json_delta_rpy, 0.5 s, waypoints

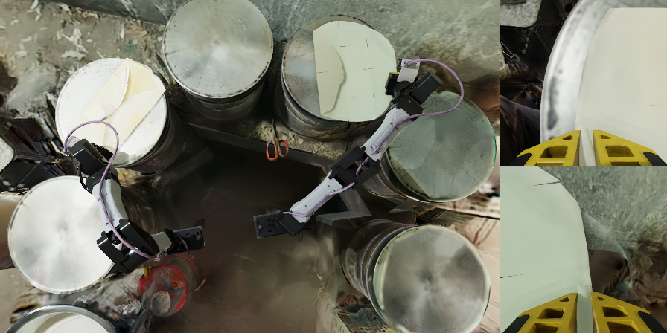R 434 -657 921, 69 -20 -69, -23 -97 4, 9. L 348 414 903, 44 49 -75, 71 -70 -5, 8. Camera 132 -79 2111, 7 -3 -100, -17 -98 2

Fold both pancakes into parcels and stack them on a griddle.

{"right": {"position": {"x": -7.0, "y": 26.3, "z": 40.6}, "rotation": {"roll": -8.9, "pitch": 1.8, "yaw": 0.2}, "grip": 0.00}, "left": {"position": {"x": 8.8, "y": -4.4, "z": 111.8}, "rotation": {"roll": 11.5, "pitch": 10.5, "yaw": 0.2}, "grip": 0.00}}
